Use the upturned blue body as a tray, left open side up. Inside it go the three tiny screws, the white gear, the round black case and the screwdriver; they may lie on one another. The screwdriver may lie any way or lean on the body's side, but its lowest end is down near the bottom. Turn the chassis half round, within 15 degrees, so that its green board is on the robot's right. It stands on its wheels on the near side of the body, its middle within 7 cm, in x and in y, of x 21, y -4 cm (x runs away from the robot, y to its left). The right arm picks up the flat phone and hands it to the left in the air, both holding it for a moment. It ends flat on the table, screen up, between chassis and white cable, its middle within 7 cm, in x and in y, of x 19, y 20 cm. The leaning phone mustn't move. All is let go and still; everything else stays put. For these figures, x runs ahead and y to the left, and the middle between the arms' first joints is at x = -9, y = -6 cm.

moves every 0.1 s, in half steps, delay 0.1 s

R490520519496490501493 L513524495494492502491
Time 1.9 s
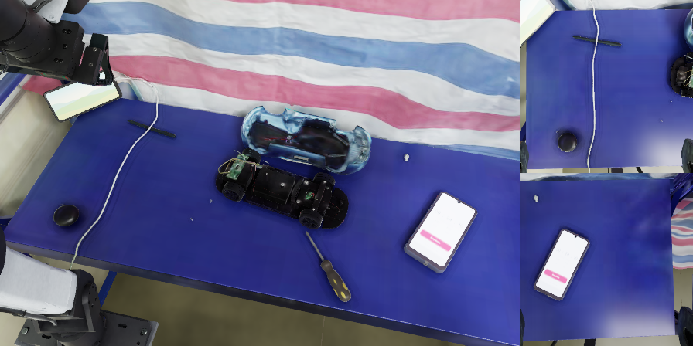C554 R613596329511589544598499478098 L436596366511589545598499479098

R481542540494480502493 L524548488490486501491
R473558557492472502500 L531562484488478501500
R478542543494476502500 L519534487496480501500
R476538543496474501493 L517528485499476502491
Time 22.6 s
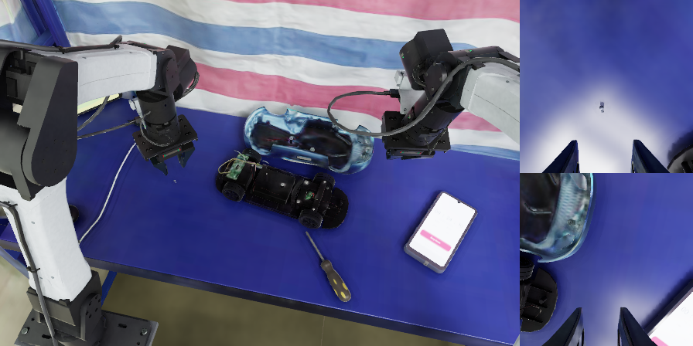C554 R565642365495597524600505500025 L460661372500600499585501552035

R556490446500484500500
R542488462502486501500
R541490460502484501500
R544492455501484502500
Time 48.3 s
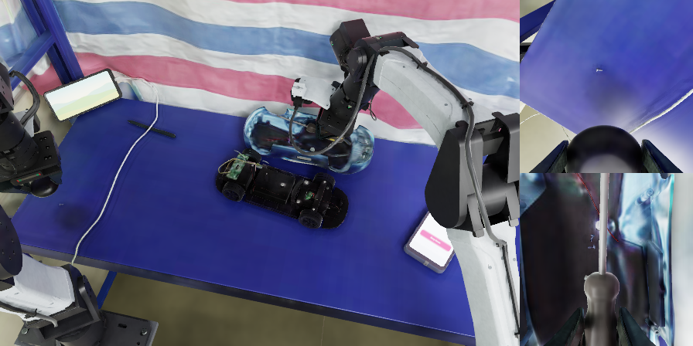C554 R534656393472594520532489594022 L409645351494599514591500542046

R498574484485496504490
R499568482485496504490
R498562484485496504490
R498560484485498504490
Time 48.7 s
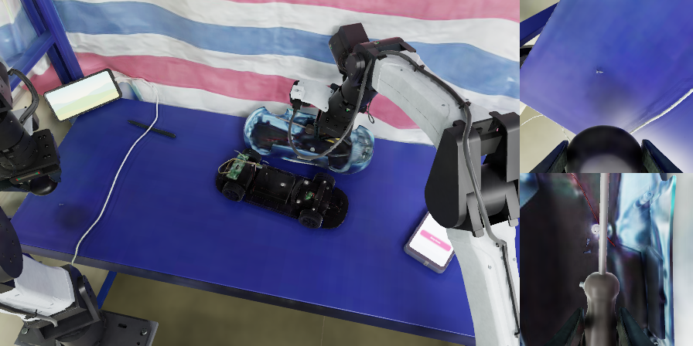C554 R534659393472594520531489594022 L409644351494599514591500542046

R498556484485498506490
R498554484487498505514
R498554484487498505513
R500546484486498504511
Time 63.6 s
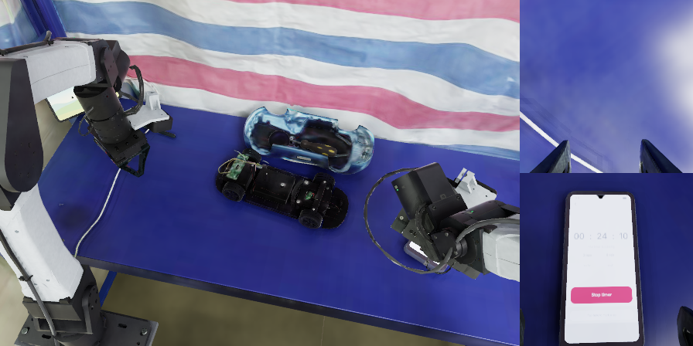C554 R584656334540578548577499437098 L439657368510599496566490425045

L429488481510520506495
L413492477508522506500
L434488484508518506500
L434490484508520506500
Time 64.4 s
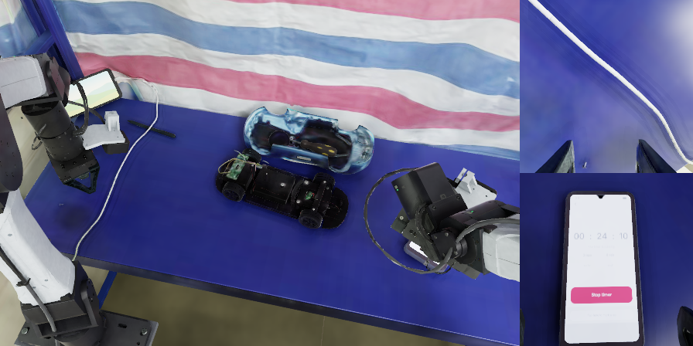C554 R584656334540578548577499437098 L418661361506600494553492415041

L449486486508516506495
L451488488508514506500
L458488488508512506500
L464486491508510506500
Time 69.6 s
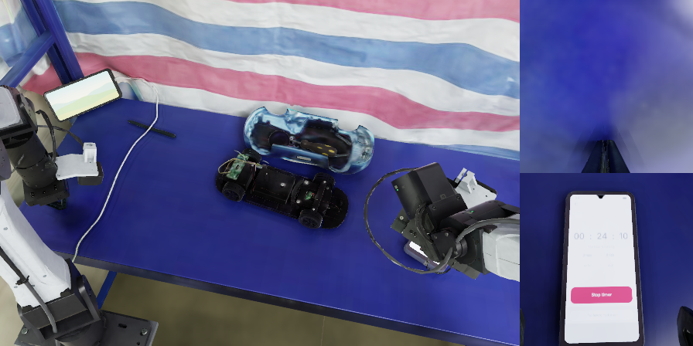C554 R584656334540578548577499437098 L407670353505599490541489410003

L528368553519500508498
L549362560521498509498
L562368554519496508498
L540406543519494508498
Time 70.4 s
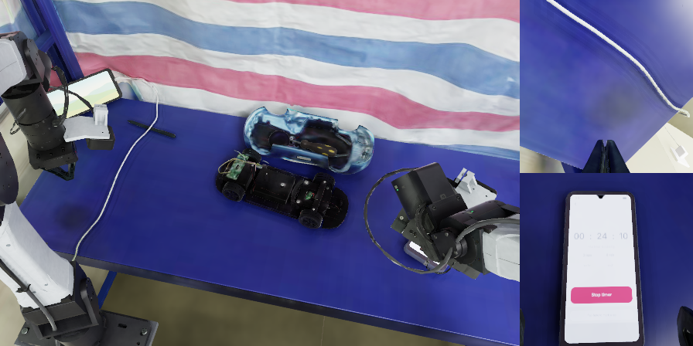C554 R584656334540578548577499437098 L416650359503600492542491410003

L499466521514500505498
L500472516511500503498
L500482508507500502498
L501492504
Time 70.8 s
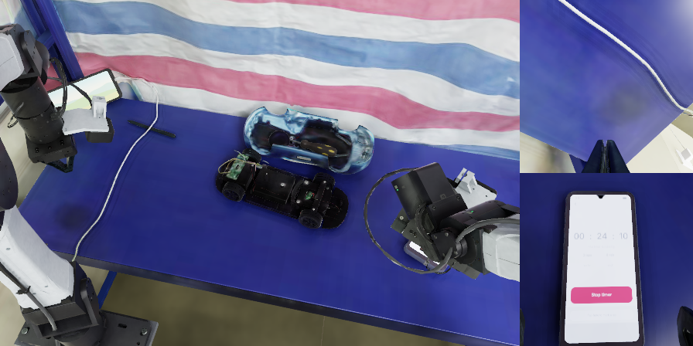C554 R584656334540578548577499437098 L416646361501600497542497409003

hold
hold
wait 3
L527500507499494498498
L558498516501488496498
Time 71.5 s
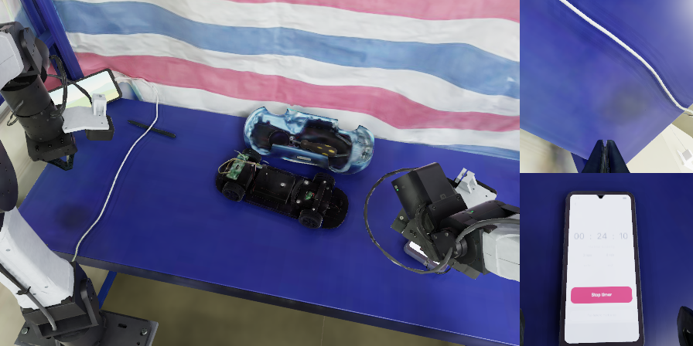C554 R584656334540578548577499437098 L418645361501600497543497410003

L578500521500480494498
L560502515500480492498
L560504515497476490498
L569506519497474490498
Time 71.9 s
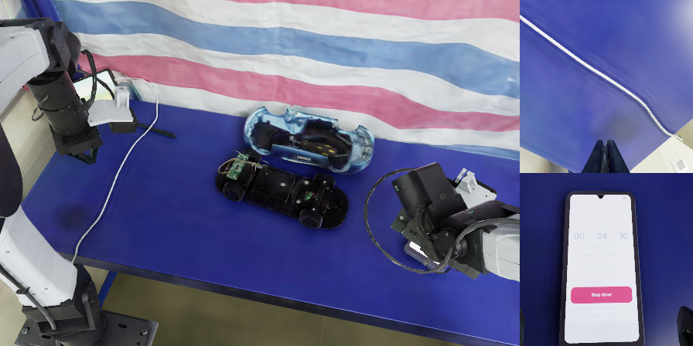C554 R583656334540578548577499437098 L428644365503600499548498412003

L585508523497474488498
L564514516493476489498
L562518515491474490498
L569516519493474489498
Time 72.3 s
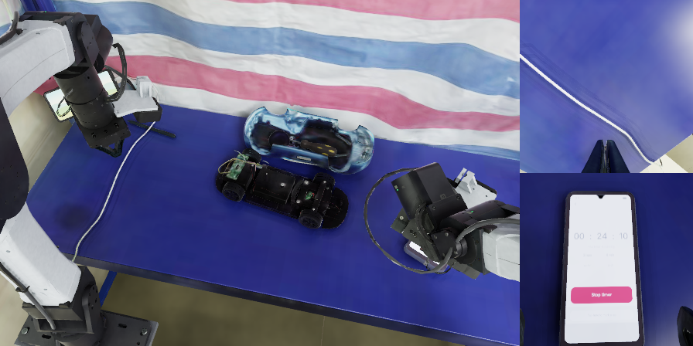C554 R583656334540578548577499437098 L440643367506600501555497417003

L584516521493474489498
L563516519494478491498
L561518521496476491498
L569518525496474491498
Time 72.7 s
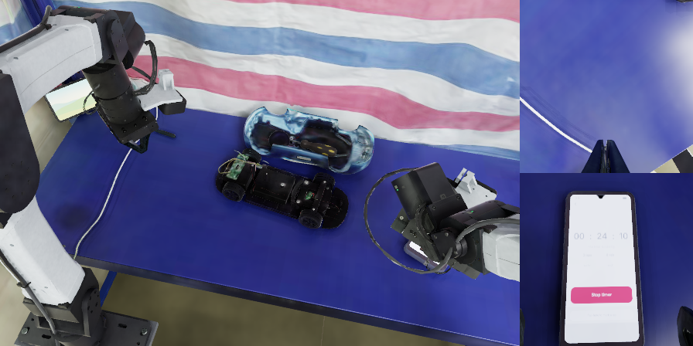C554 R583656334540578548577499437098 L451643370510600501562495422003

L584518528495474489498
L563518521496478491498
L563518521496476491498
L571518525496476491498
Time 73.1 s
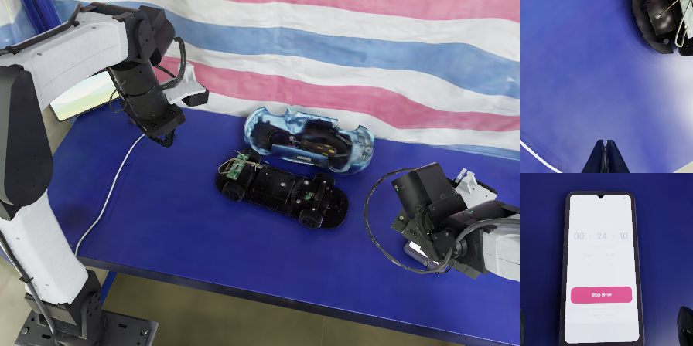C554 R583656334540578548577499437098 L462642373514599504569493428003

L584518530496474491498
L563522521494478493498
L561520521494478493498
L568520524496476493498
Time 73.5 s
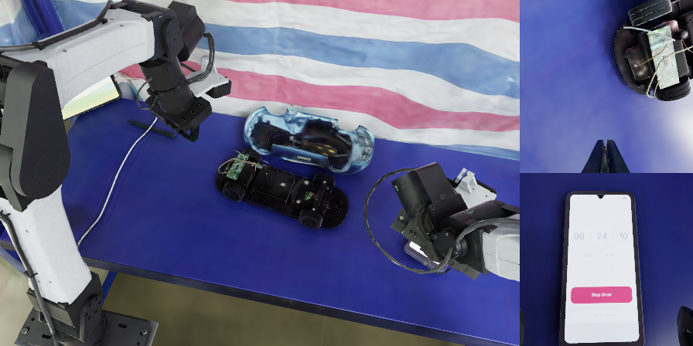C554 R583656334540578548577499437098 L474642376517598506575491434003

L584520530498476492498
L563524519495480495498
L561524521495478495498
L567524526497476495498
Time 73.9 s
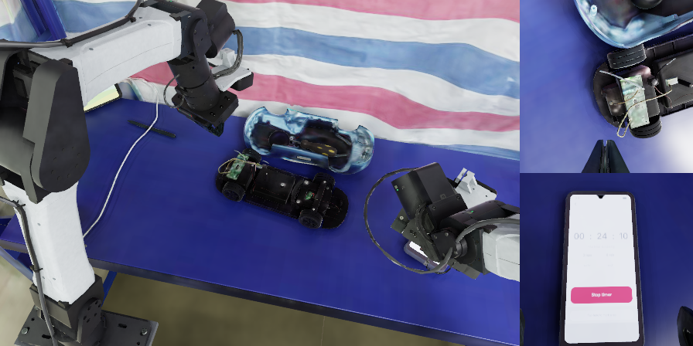C554 R583656334540578548577499437098 L484642379520598509579490440003

L582524530498476494498
L559526522497480497498
L558528524498478499498
L561526529499476498498
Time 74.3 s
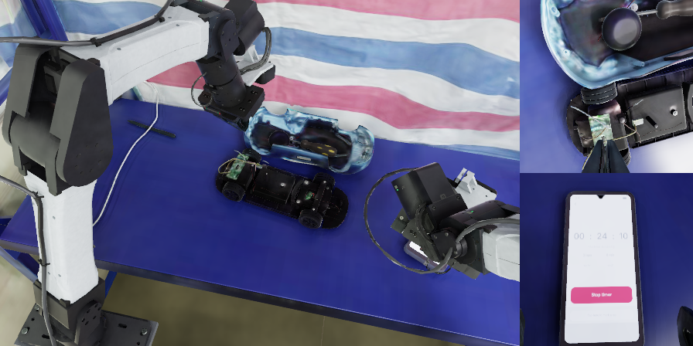C554 R583656334540578548577499437098 L497641383524596512584486448003

L577526534499476498498
L556530525498480501498
L554532525498478501498
L559530530501476502498
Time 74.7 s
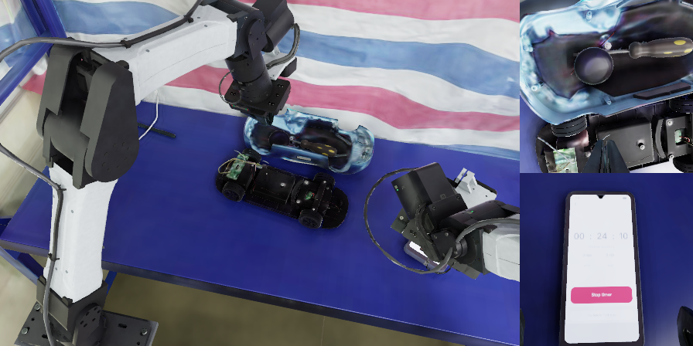C554 R583656334540578548577499437098 L508641386526595516587484454003

L575530532502474499498
L553536521499480502498
L547552523497480505498
L549562529498478507498
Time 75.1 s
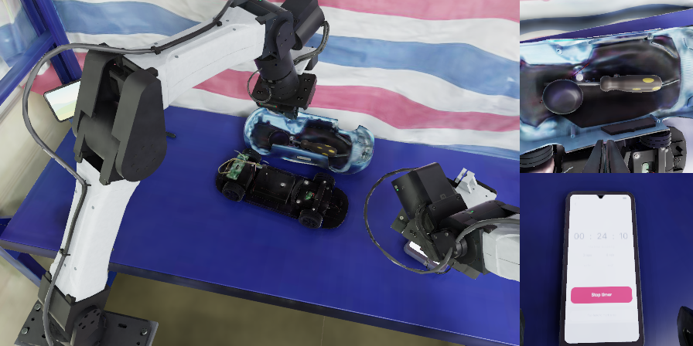C554 R583656334540578548577499437098 L521640389528594521591481462003

L555568529498478507498
L533594516494482510498
L511610512493486512498
L495610512493490514498
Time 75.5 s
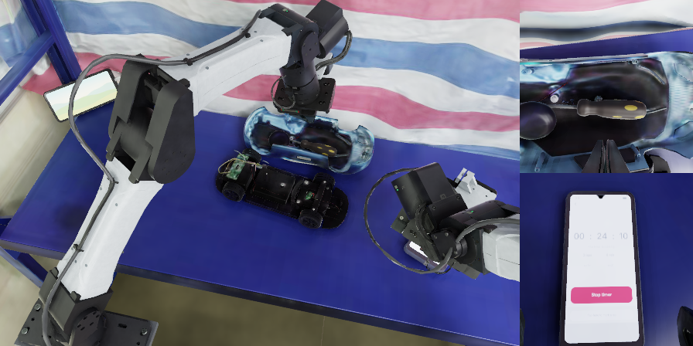C554 R583656334540578548577499437098 L530646392528593523593480469003

L485614504490492517498
L484616500489496515498
L483602498491496515498
L482590496493498512498
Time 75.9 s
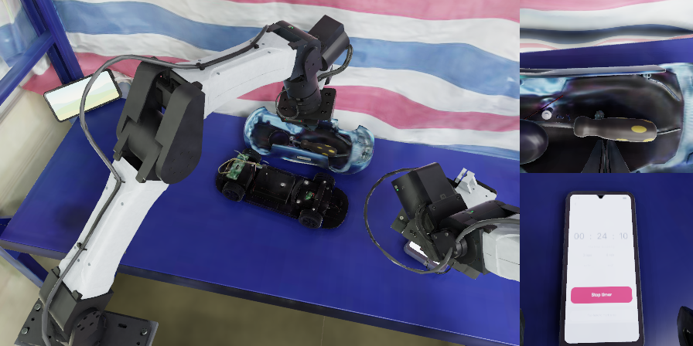C554 R583656334540578548577499437098 L530655393526594523594481471003

L482576496493498512498
L480568495493498512498
L482562496493498512498
L482560496493498512498
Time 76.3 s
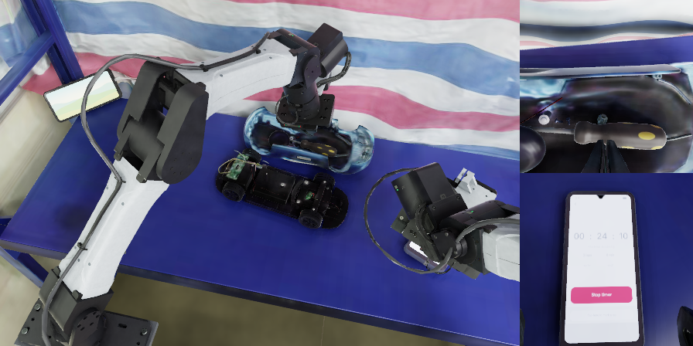C554 R583656334540578548577499437098 L530657393526594522594481471003

L482558496495498512514
L482558496495498512515
L485554498495498512510
L487536499496498507500
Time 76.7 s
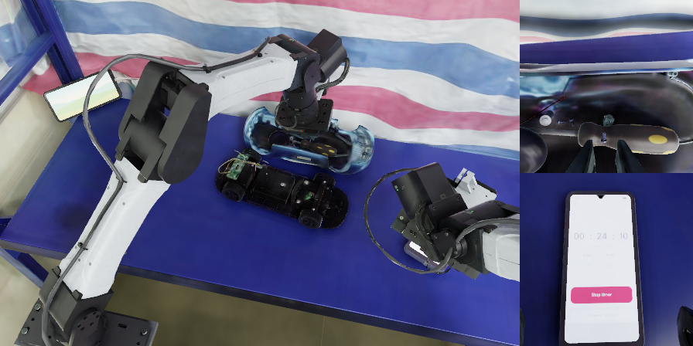C554 R583656334540578548577499437098 L529662393522595521595484472016

L494514502
L494508502
L494460502502500499500
L496410499503500497500
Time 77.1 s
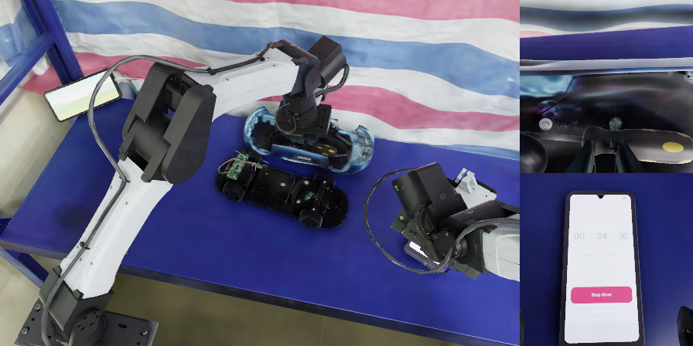C554 R583656334540578548577499437098 L529663393521596520595485472016

L495372497505494497500
L511336510513486488500
L504364501513472488510
L499404490508460492510
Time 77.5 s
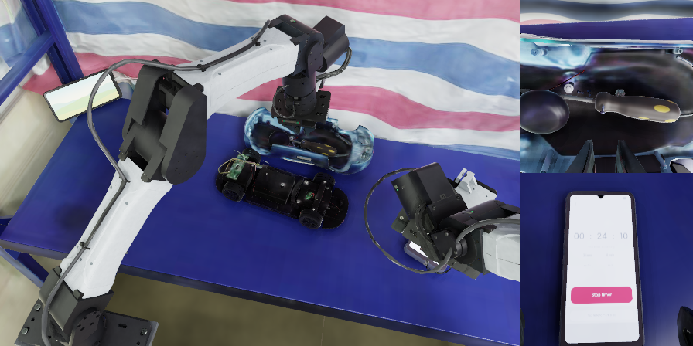C554 R583656334540578548577499437098 L526649391517597520597488478021

L489442472501452496512
L490440471503446495508
L486440471502444493510
L481440468500442494507
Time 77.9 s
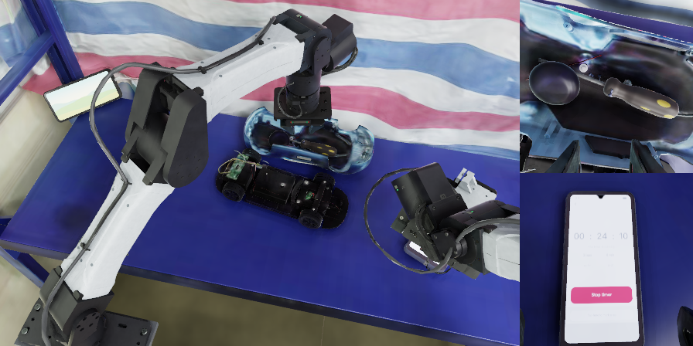C554 R583656334540578548577499437098 L523650386506598519600493502036

L479440466500442494510
L481440466500442492507
L481440466500442492511
L482440463499442490508
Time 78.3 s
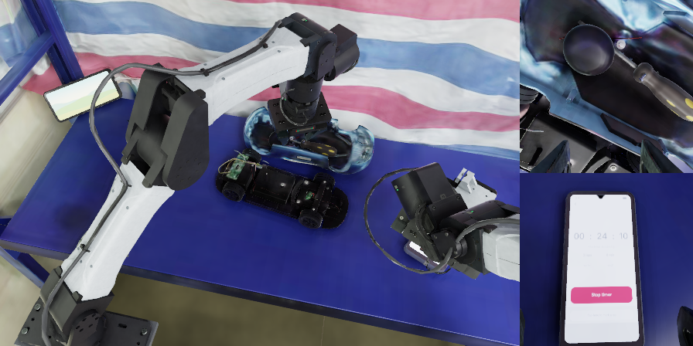C554 R583656334540578548577499437098 L519650381498599515595498531050

L482442463499442490510
L482444461499442490507
L482446461499442488510
L483448459498442486507
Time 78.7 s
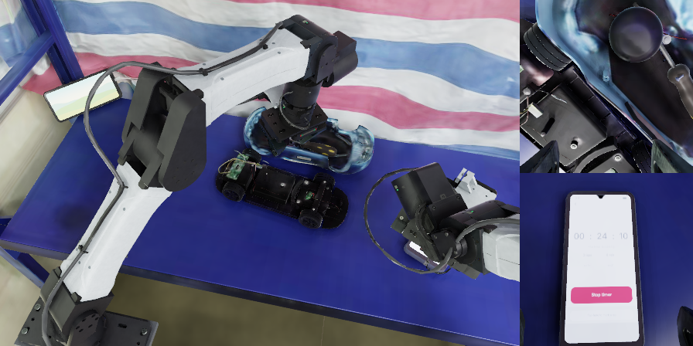C554 R583656334540578548577499437098 L515650376492599510583501556063

L483450459496444486511
L487454458496444485508
L489462457495444483510
L489468459495442481507
